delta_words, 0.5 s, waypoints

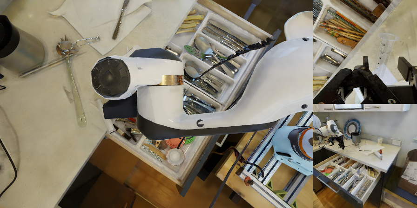R -85 656 192, -3 96 27, -100 -2 -4, 51. Camera 749, 1 99 16, 100 -1 0

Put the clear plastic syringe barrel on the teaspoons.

R left 19 down 3 away 9 tipaway 1 cw 4 tipright 1 open 1
